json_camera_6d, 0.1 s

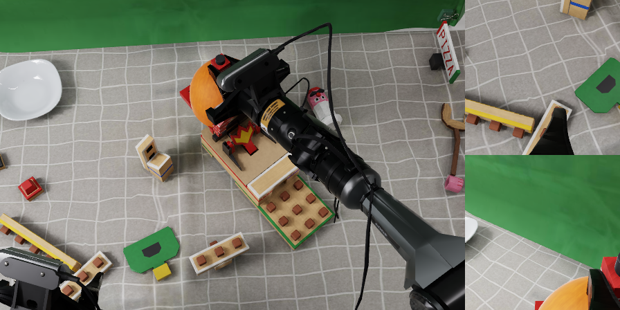R -17 -136 852, -59 -58 56, 79 -56 24, 22. L -218 166 754, 19 -34 92, 96 25 -11, 58. Camera 929, 0 -38 -92
{"right": {"position": [-0.017, -0.136, 0.852], "rotation": [-0.178, -0.582, -0.793, 0.790, -0.565, 0.237], "gripper": 0.022}, "left": {"position": [-0.218, 0.166, 0.754], "rotation": [0.195, -0.905, -0.379, 0.962, 0.253, -0.108], "gripper": 0.058}}

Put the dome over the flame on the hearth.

{"right": {"position": [-0.025, -0.130, 0.841], "rotation": [-0.172, -0.563, -0.809, 0.772, -0.587, 0.244], "gripper": 0.008}, "left": {"position": [-0.218, 0.167, 0.754], "rotation": [0.195, -0.905, -0.378, 0.962, 0.252, -0.108], "gripper": 0.058}}
